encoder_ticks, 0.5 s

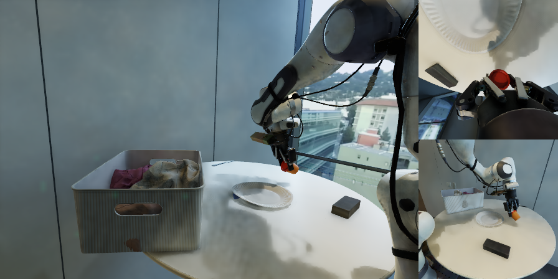R joints 40 11 -73 -118 -11 122 90, 453 -340 88, -16 -28 -95, 89 -45 -2, 58. Camera 35 477 339, 74 -65 -16, -66 -75 3
2508,2171,1219,705,1927,3438,3068,58

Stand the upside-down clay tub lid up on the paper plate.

2378,2126,1273,737,2218,3338,2796,18
